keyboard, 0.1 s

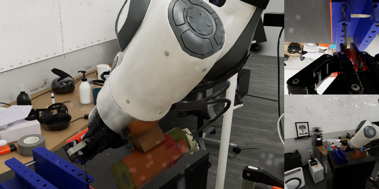R -100 289 478, -45 74 50, -70 5 -72, 15. Camera 674, 0 34 94, 100 0 0

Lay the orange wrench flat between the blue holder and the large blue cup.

> r8 x15
